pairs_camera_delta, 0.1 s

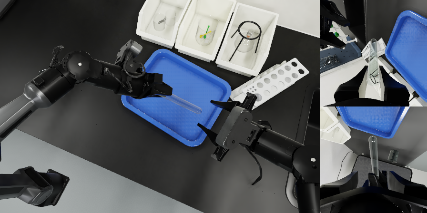R 119 22 530, -65 -38 66, -49 87 2, 57. L 12 -39 569, 85 11 51, -52 13 84, 20. Camera 766, -1 -35 -94

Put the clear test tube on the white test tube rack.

R: position x=-8 y=+8 z=+0 rotation rx=-1.0 ry=-2.5 rz=-2.3 grip=-1 | L: position x=+9 y=+13 z=-23 rotation rx=-3.0 ry=+4.4 rz=+1.1 grip=-12
